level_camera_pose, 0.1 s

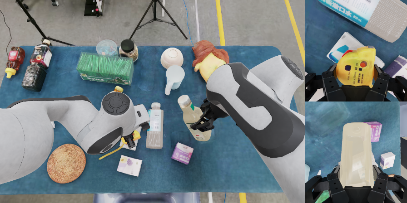R 158 650 196, -44 89 -8, -35 -26 -90, 59. L -99 785 167, -3 100 -4, 41 -2 -91, 64. Camera 846, 0 93 37, 100 -1 0
R539662299456589492465474410059 L475696292497600496541498409064

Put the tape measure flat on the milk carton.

R540662300452588494467476409019 L477696292497600498540500408024
